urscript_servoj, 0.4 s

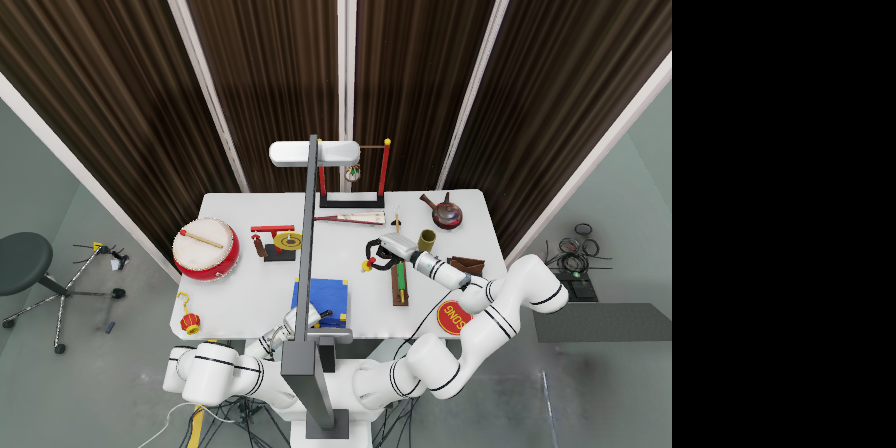R joints 49 -44 1 -113 -95 52 39, 339 -114 302, -33 80 -50, 86 47 19, 16, tips -8 97 112, -26 113 143, -23 74 84, -38 78 71, -54 82 61. L joints -12 -115 -7 -58 137 73 9, 234 29 77, 15 -64 -75, 45 -64 63, 50, tips -4 88 126, 11 128 151, 15 79 82, 32 81 74, 49 84 68. Camera -158 -37 1309, 53 2 -85, 1 -100 -2
servoj([0.8567, -0.7663, 0.0141, -1.9759, -1.6511, 0.9157, 0.6782]) # right
rq_move(215) # right
set_thumb([-0.008, 0.097, 0.112]) # right
set_index([-0.026, 0.113, 0.143]) # right
set_middle([-0.023, 0.074, 0.084]) # right
set_ring([-0.038, 0.078, 0.071]) # right
set_little([-0.054, 0.082, 0.061]) # right
servoj([-0.2018, -2.0034, -0.1182, -1.0054, 2.3833, 1.2810, 0.1601]) # left
rq_move(131) # left
set_thumb([-0.004, 0.088, 0.126]) # left
set_index([0.011, 0.128, 0.151]) # left
set_middle([0.015, 0.079, 0.082]) # left
set_ring([0.032, 0.081, 0.074]) # left
set_little([0.049, 0.084, 0.068]) # left

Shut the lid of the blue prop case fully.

rq_move(255) # right
servoj([-0.2042, -2.0641, -0.1080, -0.8817, 2.4137, 1.3514, 0.1604]) # left
rq_move(120) # left
set_index([0.011, 0.129, 0.151]) # left
